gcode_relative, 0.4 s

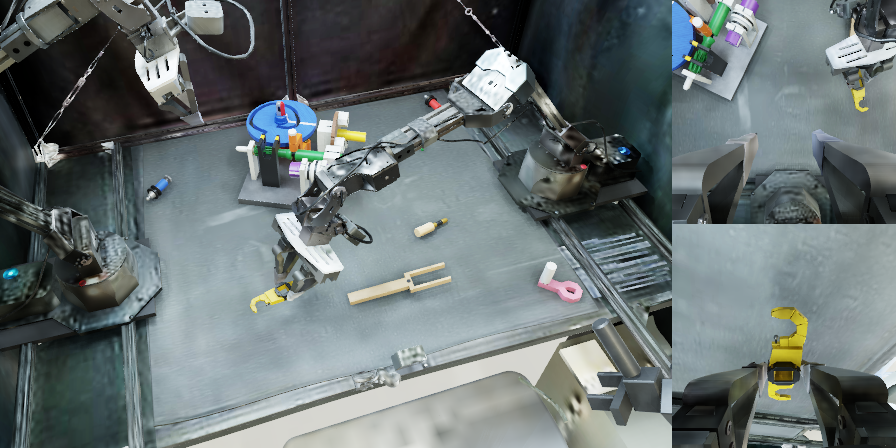R -144 150 71, -13 39 -91, -95 -30 0, 29. L 19 237 351, 0 -38 -93, -100 0 0, 39. Camera -712 228 864, 64 -19 -74, -29 -96 0

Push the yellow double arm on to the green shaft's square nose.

T1 G91 G1 X17.1 Y-21.2 Z12.8 A4.9 B-4.0 C12.8 S0.0
T2 G91 G1 X0.0 Y0.0 Z0.0 A0.0 B0.0 C0.0 S39.1
